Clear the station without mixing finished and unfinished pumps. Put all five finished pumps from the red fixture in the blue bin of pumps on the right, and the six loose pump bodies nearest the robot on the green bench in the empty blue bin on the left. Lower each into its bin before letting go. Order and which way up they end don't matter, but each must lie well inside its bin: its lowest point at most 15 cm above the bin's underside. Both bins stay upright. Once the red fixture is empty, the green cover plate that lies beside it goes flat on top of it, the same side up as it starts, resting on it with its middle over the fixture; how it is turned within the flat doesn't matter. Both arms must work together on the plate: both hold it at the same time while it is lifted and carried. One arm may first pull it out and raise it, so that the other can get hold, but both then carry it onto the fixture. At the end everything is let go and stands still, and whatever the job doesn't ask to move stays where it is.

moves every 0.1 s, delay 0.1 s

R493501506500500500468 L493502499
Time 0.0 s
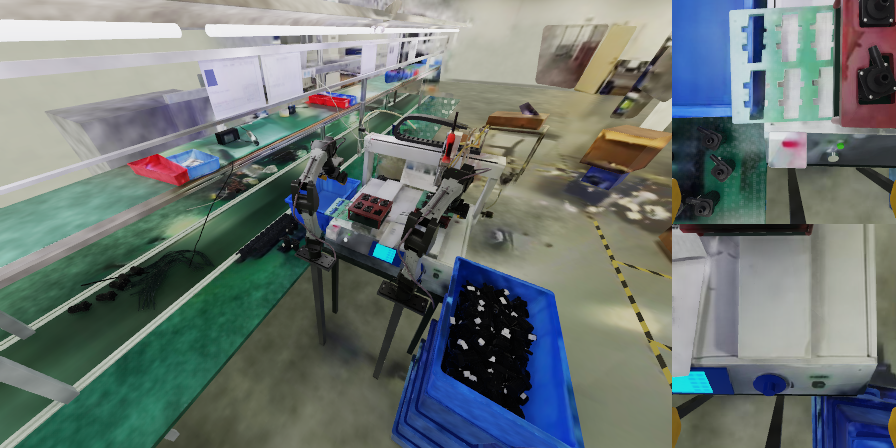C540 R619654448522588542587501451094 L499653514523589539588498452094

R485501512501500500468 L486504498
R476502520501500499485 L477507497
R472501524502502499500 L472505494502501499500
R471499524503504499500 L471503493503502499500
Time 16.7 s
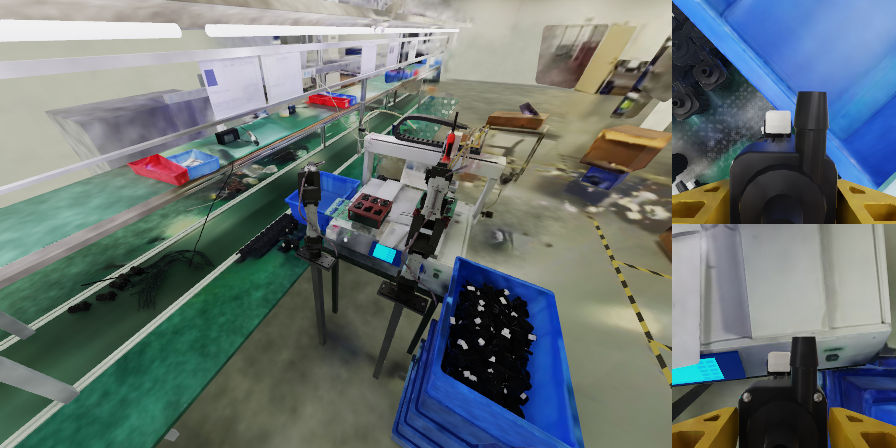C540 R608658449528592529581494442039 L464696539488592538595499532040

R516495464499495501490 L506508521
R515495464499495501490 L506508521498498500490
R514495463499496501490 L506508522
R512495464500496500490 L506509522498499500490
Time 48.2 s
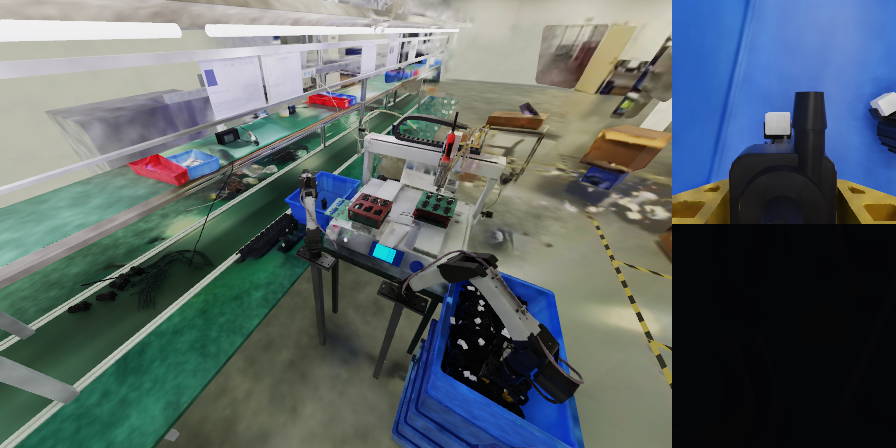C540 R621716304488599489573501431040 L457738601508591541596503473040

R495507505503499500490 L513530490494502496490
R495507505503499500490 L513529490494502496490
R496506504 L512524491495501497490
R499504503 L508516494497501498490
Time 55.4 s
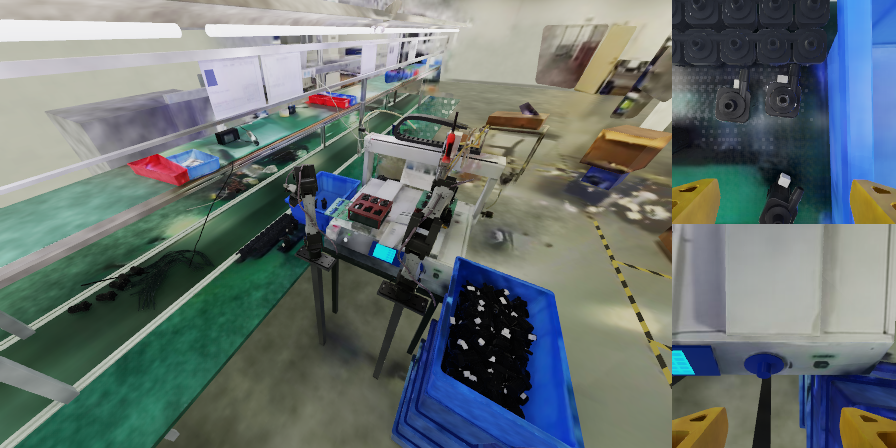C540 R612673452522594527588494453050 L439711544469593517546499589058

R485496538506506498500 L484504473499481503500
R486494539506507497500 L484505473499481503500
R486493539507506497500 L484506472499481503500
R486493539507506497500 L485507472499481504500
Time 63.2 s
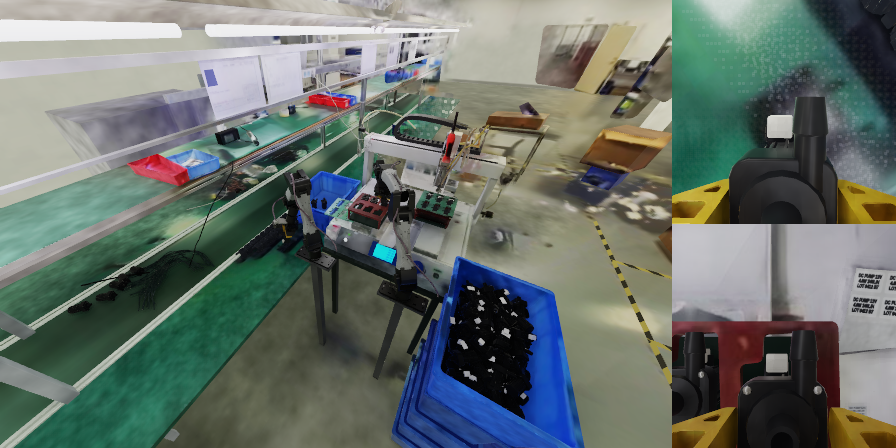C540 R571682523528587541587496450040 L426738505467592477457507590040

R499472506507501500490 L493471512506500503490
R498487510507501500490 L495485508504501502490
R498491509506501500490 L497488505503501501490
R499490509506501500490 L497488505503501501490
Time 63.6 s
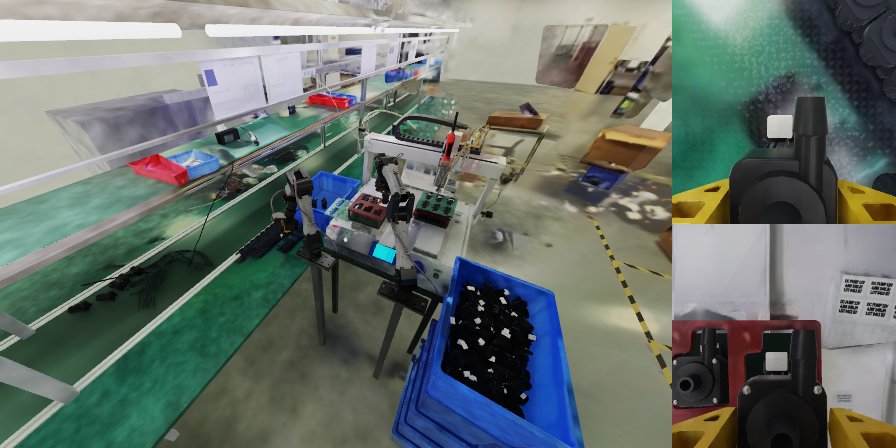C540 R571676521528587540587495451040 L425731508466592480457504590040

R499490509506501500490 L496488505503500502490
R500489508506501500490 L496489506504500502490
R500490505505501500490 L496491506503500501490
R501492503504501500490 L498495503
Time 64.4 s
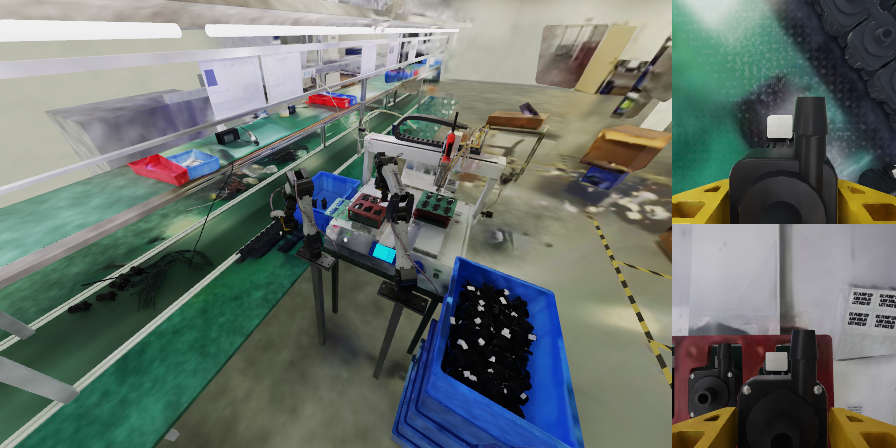C540 R570674524527585545587499450040 L424728509465592482458501591040

R501497497
R501495497
R501494497
R500493498
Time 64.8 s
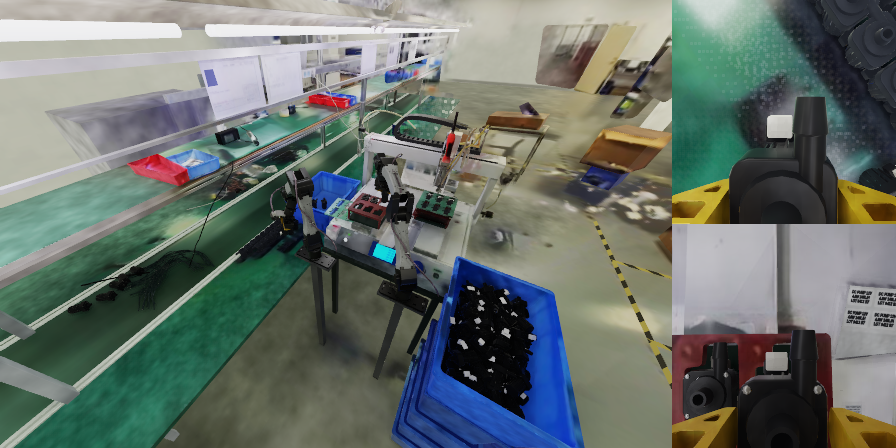C540 R570675524528585544586498450040 L424728509465592482458501591040

R500494499
R500497500
hold
hold
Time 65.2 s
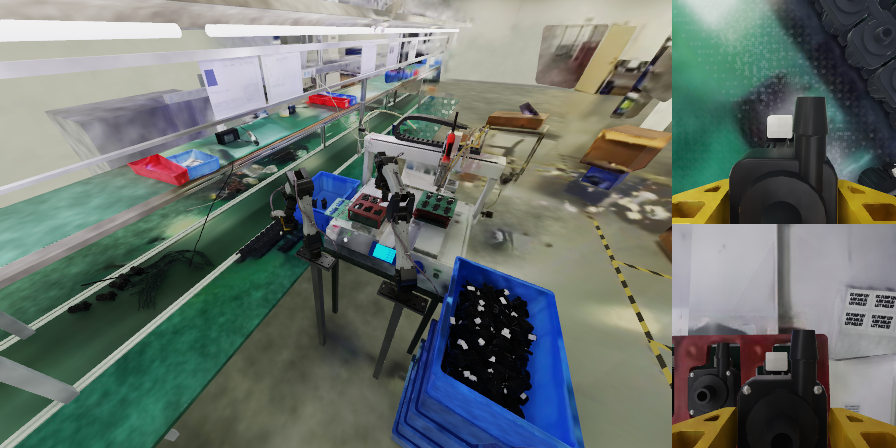C540 R570673523528585545586499450040 L424728509465592483458501591040

hold
R502500497 L501499501500502500490
R505499494499500500490 L502497503500503500490
R513495481497500501490 L507490508500508500490
R519490472497500502490 L511485513500512500490
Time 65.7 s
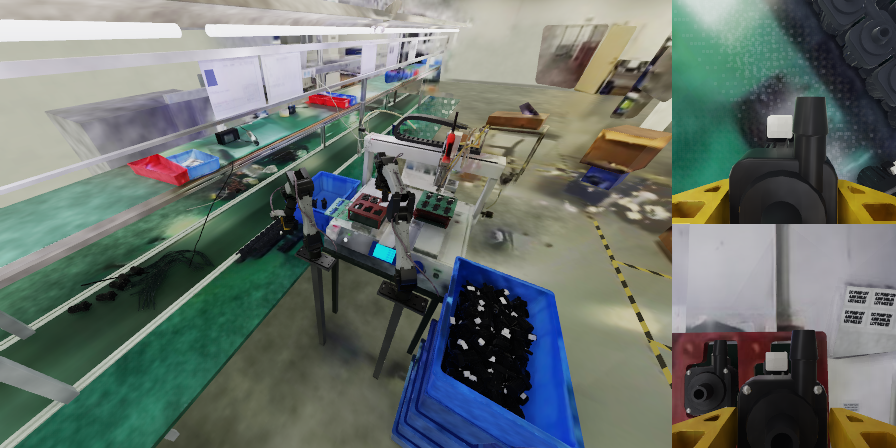C540 R571674521528586543586497450040 L424727509465592483460501591040

R524485466497499503490 L514481518501516501490
R527484465498499503490 L515480520501518501490
R526489465497499503490 L516481518500518500490
R523494465496498503490 L516481518499518500490
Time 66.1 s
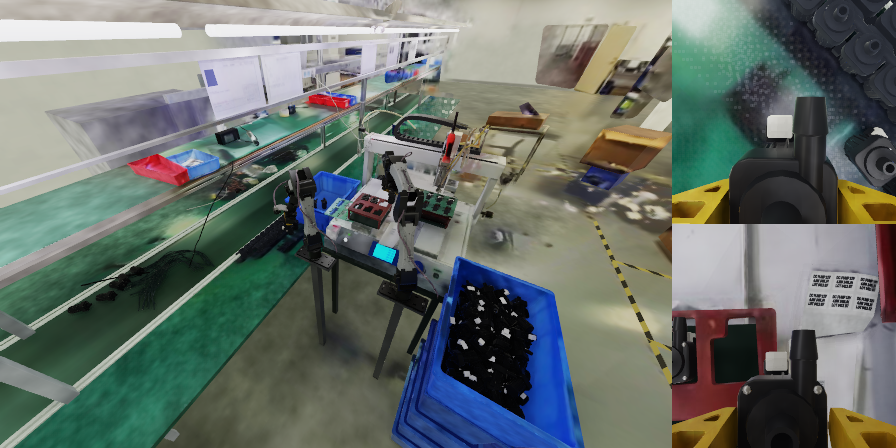C540 R579667509527587542585498448040 L429720515462592491476500597040

R522497465496498503490 L515481519499518500490
R522497465496497503490 L515481520499519500490
R521496465496497503490 L515481519500519500490
R521496465496497503490 L516481519500519500490
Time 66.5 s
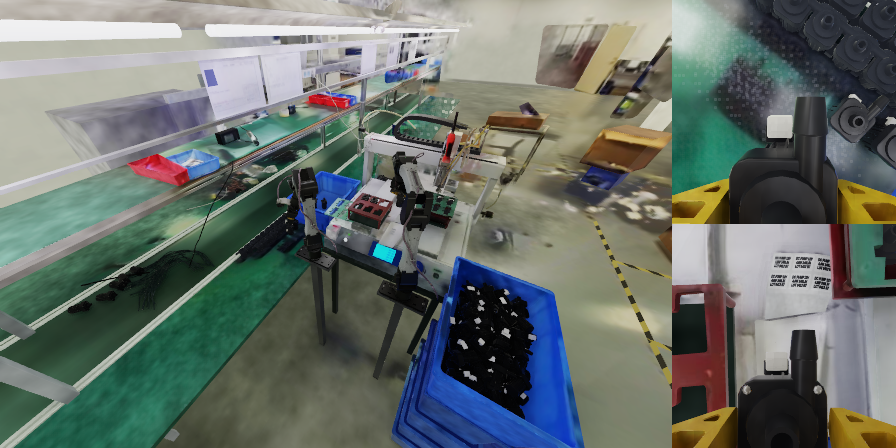C540 R586665499526588539585498447040 L433714520461592497491500600040

R520499464496497503490 L517481519499519500490
R520501462495497503490 L517481520499519500490
R519502461495497503490 L516482520499519500490
R518502461495497502490 L516483520500519500490
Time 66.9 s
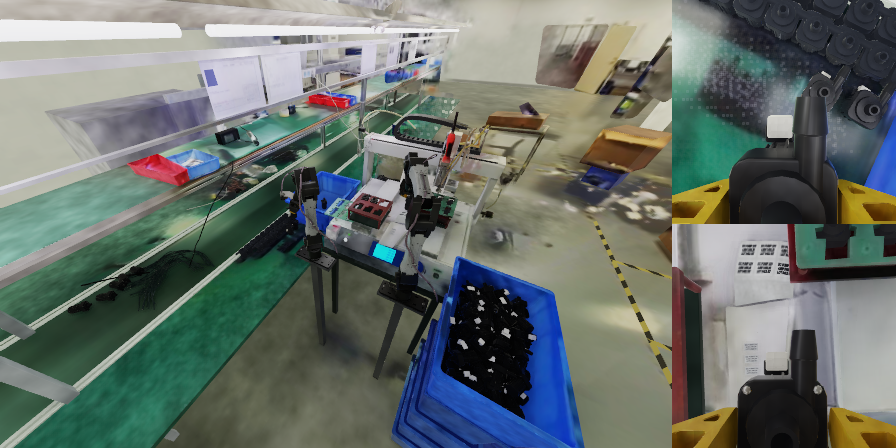C540 R595661485526589538584498446040 L438706526461592505513500599040

R517502462495496502490 L517483520500519500490
R517503462495496503490 L517486519500520500490
R518503462495496503490 L517488519500520500490
R517504462495496503490 L517492518499520500490
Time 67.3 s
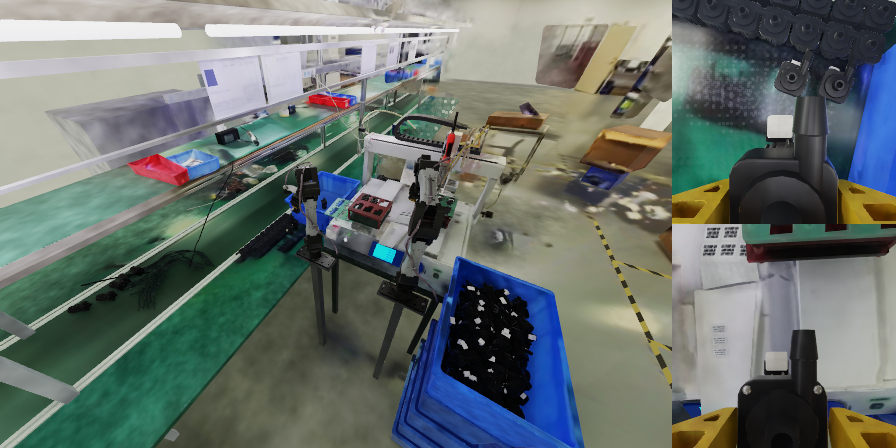C540 R602659473526589537584497446040 L443702531463592511529501596040

R516504463495496503490 L517494519499520500490
R515504463495496503490 L517498519500520499490
R515504464495495503490 L517500519500520499490
R514505464495495504490 L517502520500521500490
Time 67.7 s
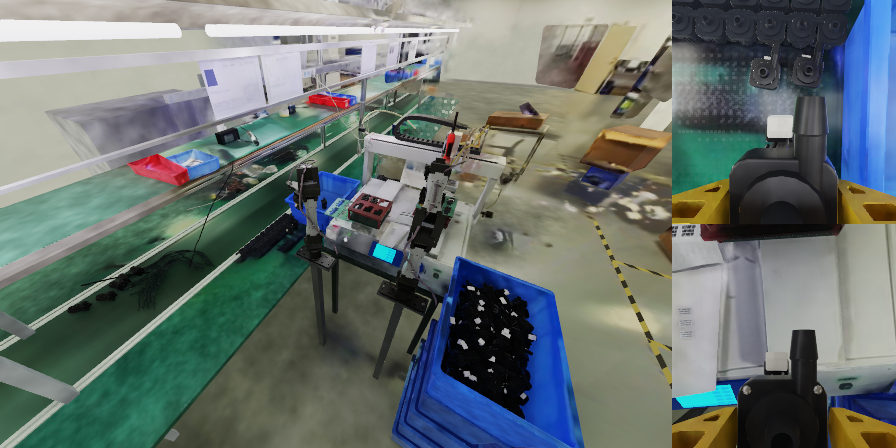C540 R610657458527590534583496444040 L447700536466592518549501587040

R514505464495495504490 L518502521500521500490
R512505464495495504490 L518502521500521500490
R512505464495495503490 L517503521499521500490
R511506464495495503490 L517505521499521499490
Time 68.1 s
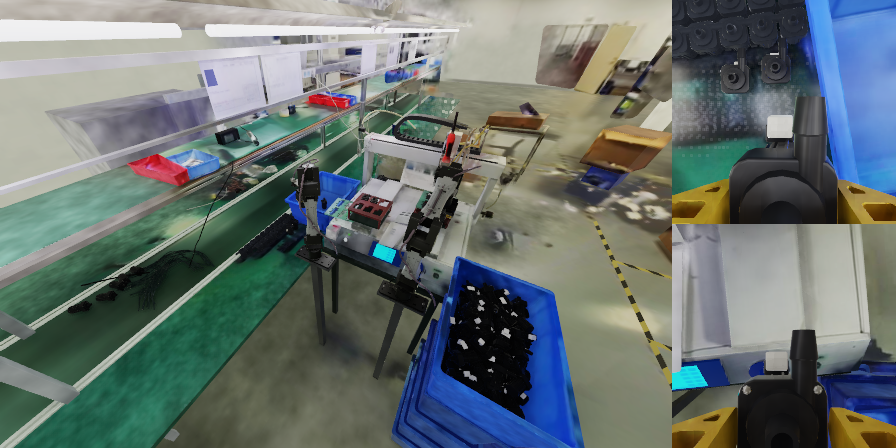C540 R616656446528591530582493443040 L451699540470592524563500578040

R510506464495496503490 L518507522499521499490
R510506464495496503490 L519510522498521499490
R510506464495496503490 L520512521497521499490
R509506464495496504490 L519513521497521499490
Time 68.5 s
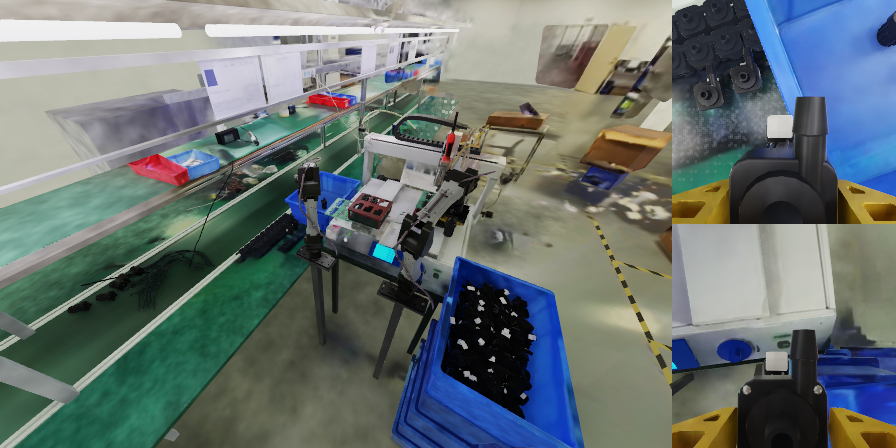C540 R621655432530592525580490441040 L455697545475592531577499564040

R508506465495495504490 L519512522498521500490
R508506465495495503490 L520512522498521500490
R508505465496495502490 L520512522498522499490
R507505465496496502490 L520512521498522499490
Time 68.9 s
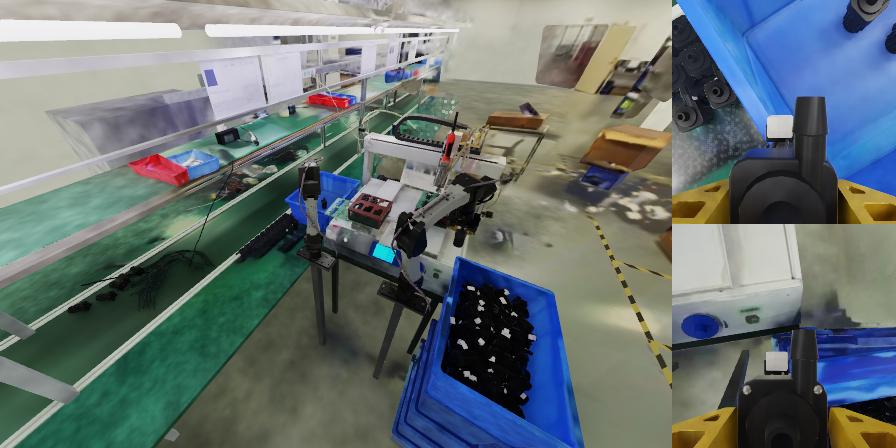C540 R626655415532593517577485438040 L460697551482592535589500546040

R506505465495496502490 L520512522498522499490
R506506465495496502490 L522512522498522499490
R506506464495496502490 L522512522498522499490
R504507463496496503490 L522512521498522499490
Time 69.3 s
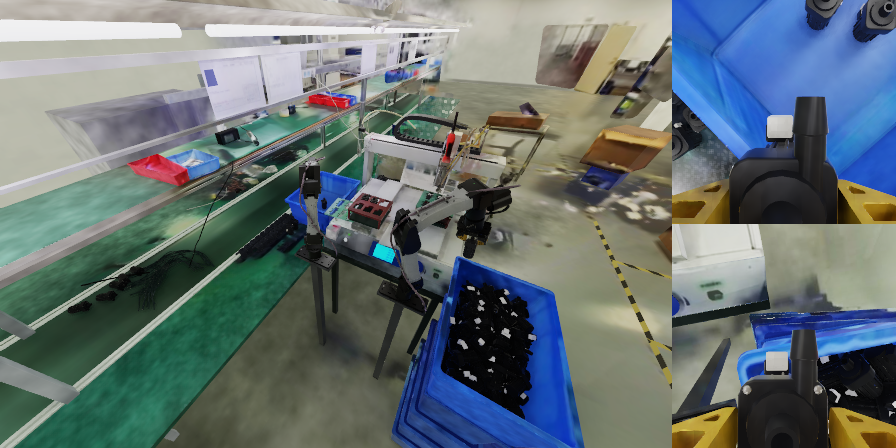C540 R629655402534593510575480437040 L464697555488592537595501530040

R504508464496496503490 L522512521498522498490
R503508464496496504490 L522513520498522498490
R504510464496495504490 L522514519498522498490
R504511464497495505490 L523515518497522499490
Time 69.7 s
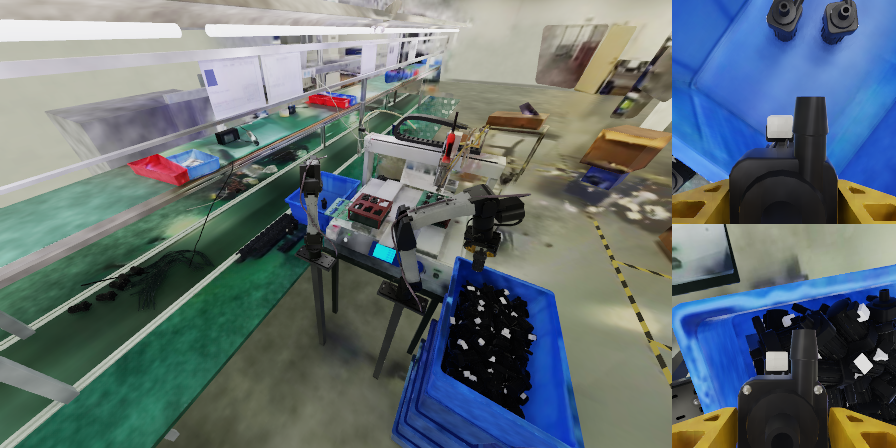C540 R629655387535594501572474435040 L468697561495592540599501511040

R505512464497495506490 L523514518497522499490
R505513463498495506490 L524514518497522498490
R505513462498495506490 L523515518498522498490
R504513462498495506490 L523515518498522498490
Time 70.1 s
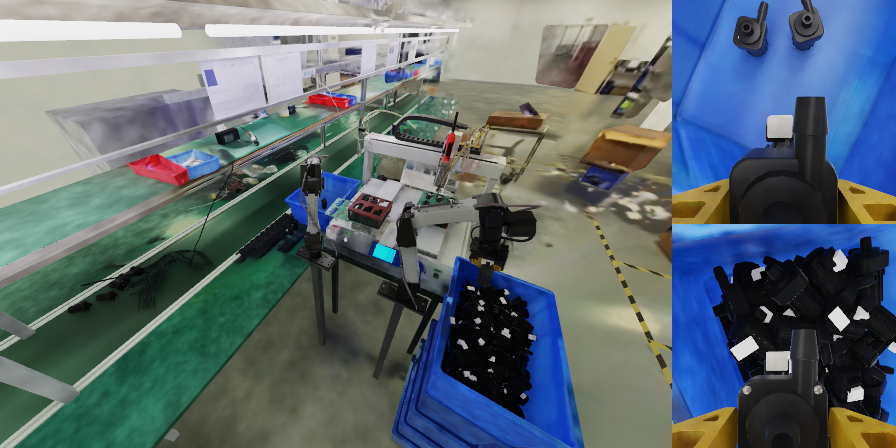C540 R628657372531595494571473435040 L473696567503592540599502489040

R504513461498495507490 L524516517497522498490
R502513460497496507490 L525518518497522498490
R500512458497496508490 L526521519497522498490
R498512457497497508490 L527524519497522498490
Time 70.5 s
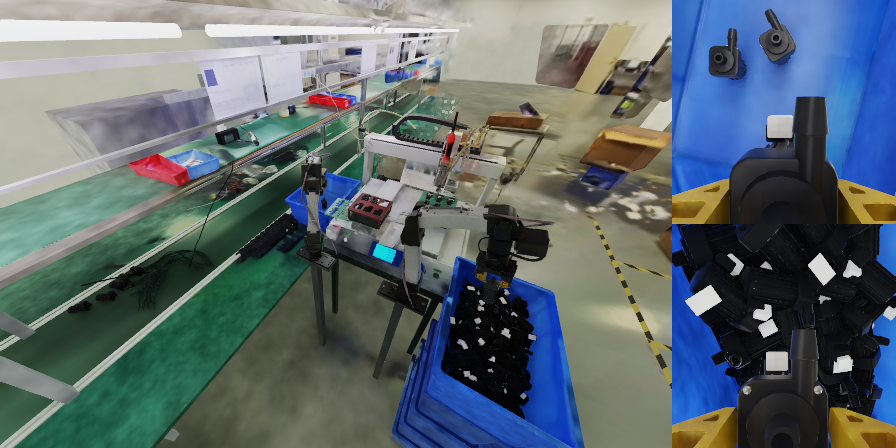C540 R627660360525596490573475436040 L476697571509592538596502472040

R496513457497497509490 L526530517497518497490
R495515457497497510490 L524535516498514497490
R493515457497497511490 L523538515497511497490
R493519457497498511490 L522540516498508497490
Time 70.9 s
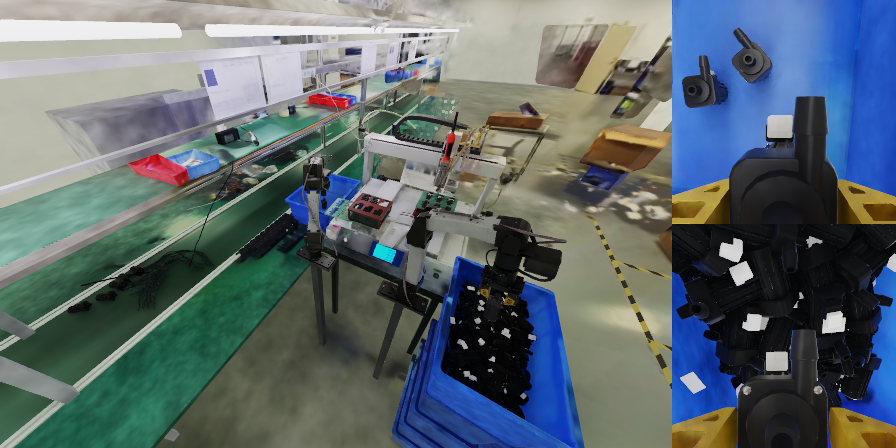C540 R624664345515598485574479436040 L482703576515592535590501457040

R492522457498498511490 L521541515498506497490
R491524458498499512490 L519542513498504497490
R490530462500499512490 L518543511498503497490
R491536466502499512490 L517545509497503497490
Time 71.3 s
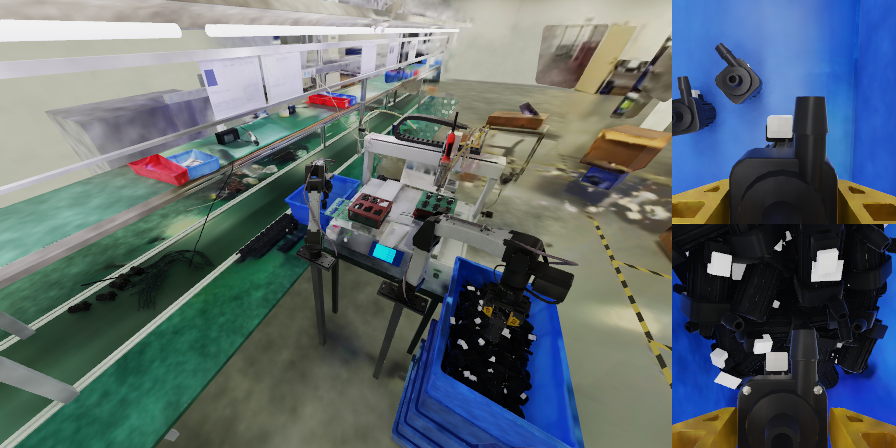C540 R622669332506598479575482437040 L485711581516592536589502454040

R490541470504499512490 L517547506496502497490
R491549478506499511490 L515552502495501497490
R491553484507498510490 L513553499495501497490
R491555490509498509490 L510556494494501497490
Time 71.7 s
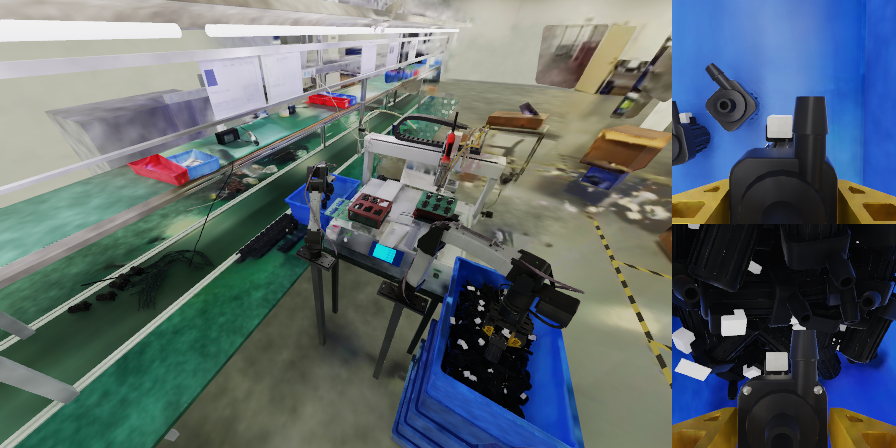C540 R620678324499598478576487436039 L487717585517591538588503453040

R492556494510499508490 L509559491493500498490
R494557496510499507490 L509561489492500498490
R494554499510499506490 L509559488492500498490
R494542501509499506490 L508549488493500497490
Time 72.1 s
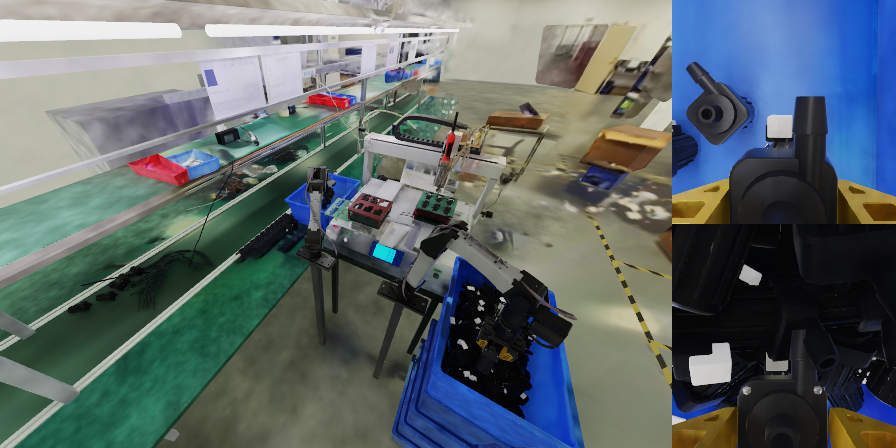C540 R619694321494598482576493436040 L488728586517591538588503452040

R494537502508499505490 L507545488493500497490
R495535502507499503490 L507542490494500497490
R494535503507499504490 L507542490494500497490
R494533504508499504490 L507543487493500497490
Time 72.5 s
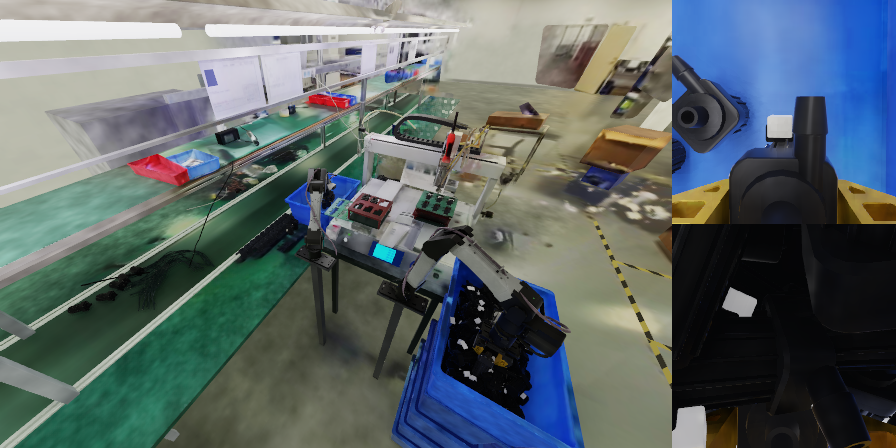C540 R618701320492598484577496436040 L488733586517591538588504452040

R495530503507499503490 L507541487493500498490
R495527503507499503490 L507538487493500497490
R494526504507500503490 L507537488493500497490
R495525504507500503490 L507536488494500497490
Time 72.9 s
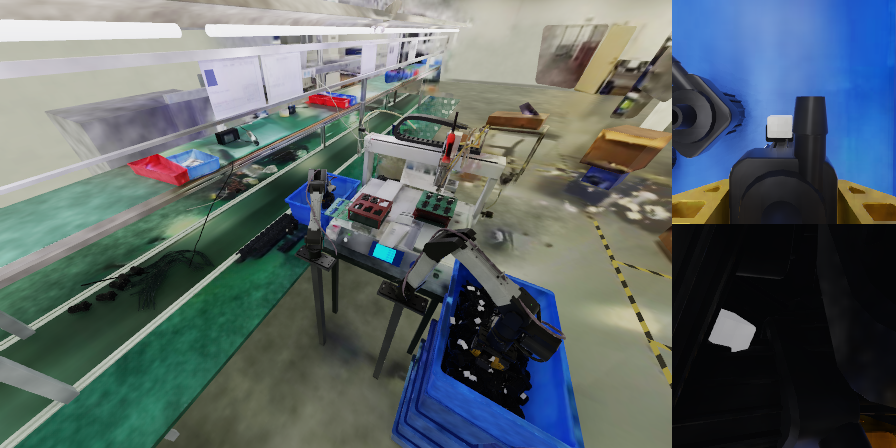C540 R618705320492598484577496436040 L488736586517591538588503452040

R495525505507500503490 L507536488494500497490
R495525505507500503490 L507536487494500497490
R494522505507499503490 L507534487493500497490
R494519505507499503490 L507533486493500497490
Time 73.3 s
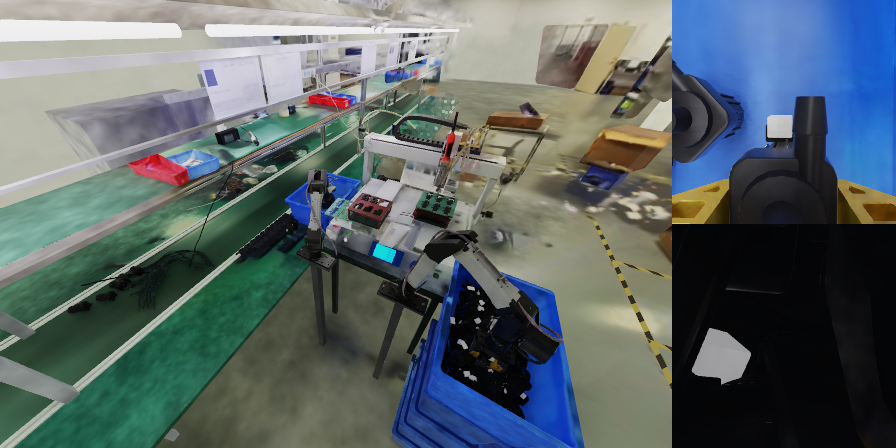C540 R618708320491598485577497436040 L488738586517591538588503452040

R495517504506500503490 L507531486493500497490
R495517504506500502490 L507530487494500497490
R495517504506500502490 L507529487494500497490
R495517505506500503490 L507530487493500497490
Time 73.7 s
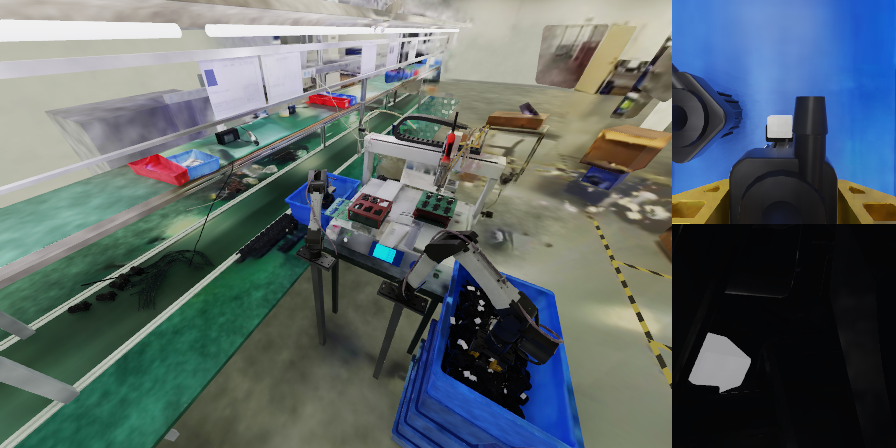C540 R618709320491599486577498436040 L488739586517591538588503452040

R496514505506499502490 L507525488494500498490
R499508503504499501490 L506515492496500498490
R500503502 L505504497
R501502502 L502498502
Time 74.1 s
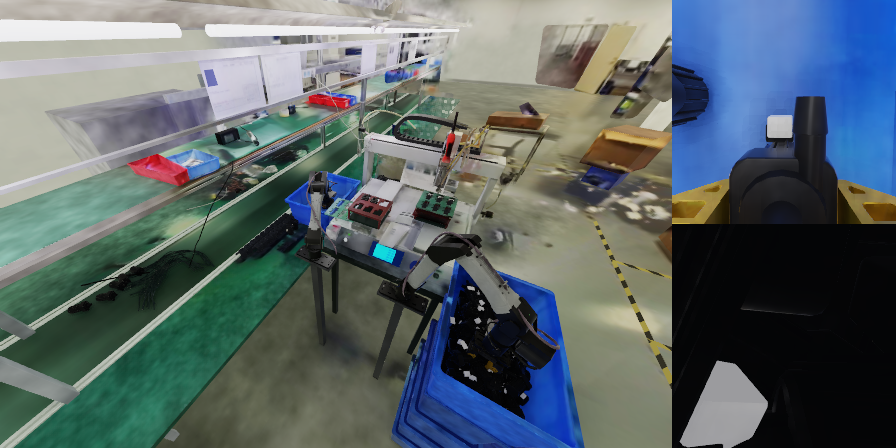C540 R617712320488599489577502436040 L489746582519593532588499452040

R501502502 L500498502
R501501501 L500498502
R501501501 L499498502
R502501501 L499498502
R502501501 L499498502
R502501501 L500498502
R502501501 L500498502
L499498502
R501501501 L500498502
R501501501 L499498502
R501501501 L500498502
R501501501 L500498502
R501501501 L500498502
L499498502
L499498502
R501501501
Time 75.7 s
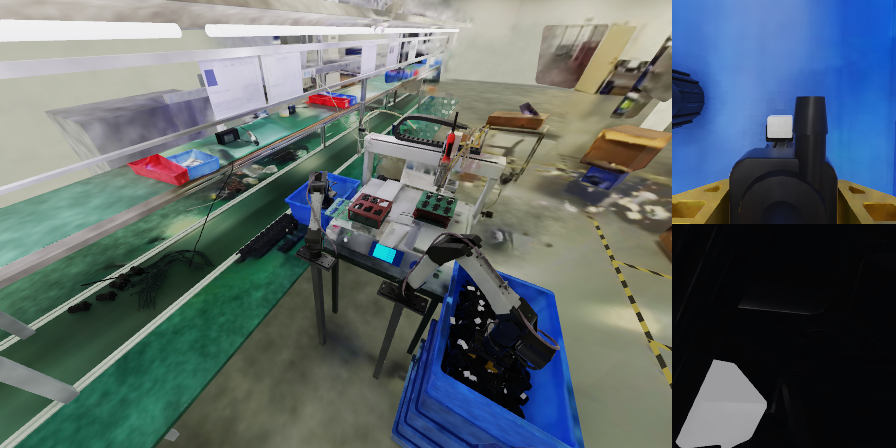C540 R617712320488599489577502437040 L490746583520593532588498452040

hold
hold
R501501501
R501501501500500499523 L500500500500500500514
R501501501500500499523 L500500500500500500513
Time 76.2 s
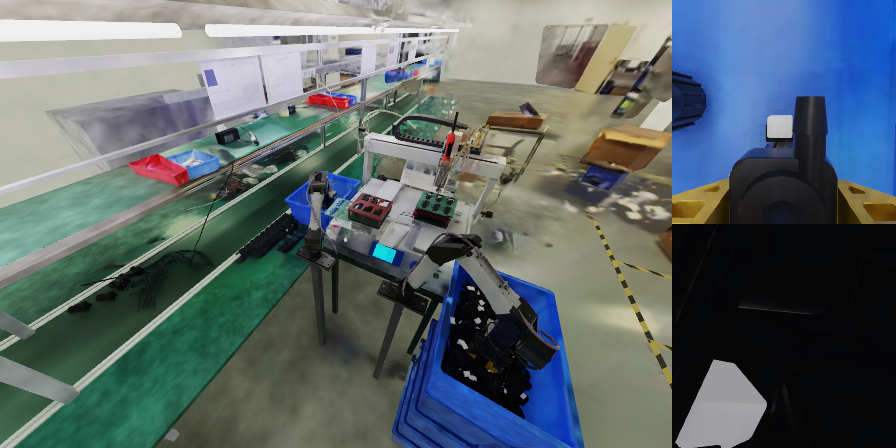C540 R617712320488599489577502437043 L490745583520593532588498452041

R500499501500500500514 L499500500500500500509
R498497500
R498497498 L500501498
R498497498 L500501498
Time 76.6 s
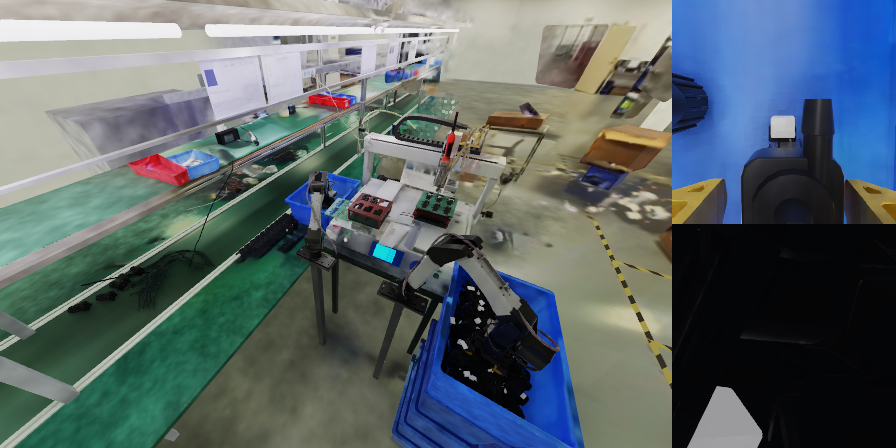C540 R618713321489599491577503437061 L490745583520592533588498452051

R498482499 L500495498
R499467500 L499488499
R502463497497500499500 L499486499
R507455492494500496500 L500478501
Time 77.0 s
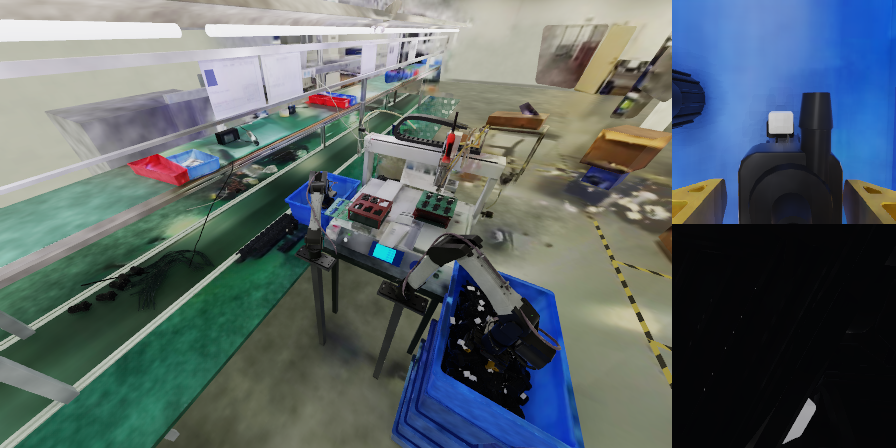C540 R616709323487599495577507437061 L490745582520593531588497452051

R505450495494500497500 L500471503
R506445495494500497500 L500465505503500500500
R507444498493500495500 L499458506505500500500
R508445503492499494500 L499453507506500500500
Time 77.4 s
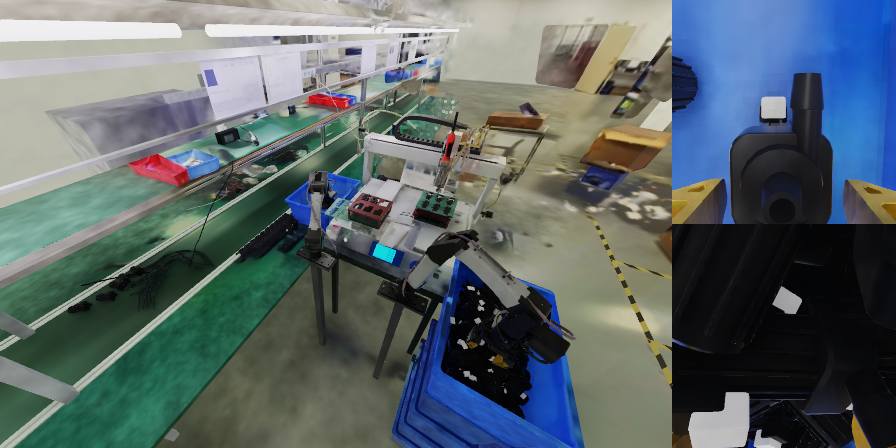C540 R616696322487599494577507437061 L490743581519594528588496452051

R508446508492498494500 L498452506506500500500
R511450516491497491500 L496455503505500500500
R513456522490496489500 L495458500505500500500
R513459528490495488500 L495460498505500500500
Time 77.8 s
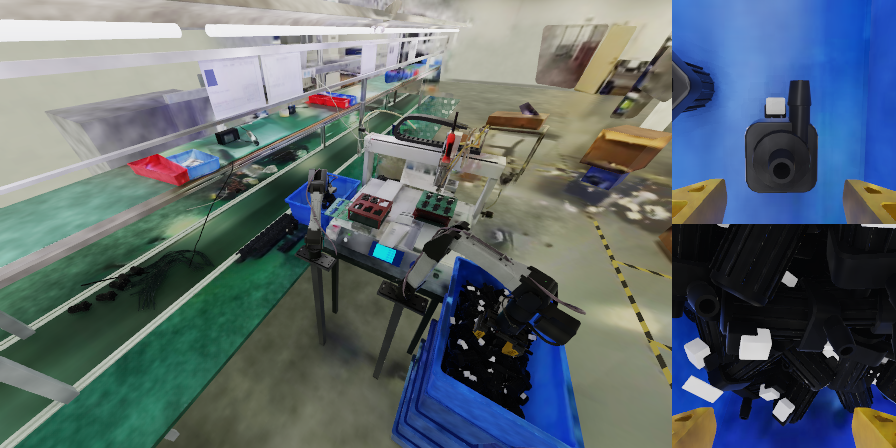C540 R619682326493599487580498440061 L490735581519594529588497452051

R513467535492495488500 L493462495504500500500
R513476540495495488500 L491465490
R513484543497495488500 L490469487
R514488544499496489488 L488472485
